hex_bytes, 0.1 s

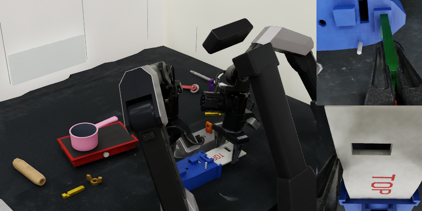R 198 805 1150, -14 99 -8, 59 2 -81, 72. L 22 733 1024, 1 100 0, -81 1 -59, 8. Camera 843, 0 49 87, 100 0 0

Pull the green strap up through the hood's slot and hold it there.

7DD7F680C800800800684800800800800800800FFF
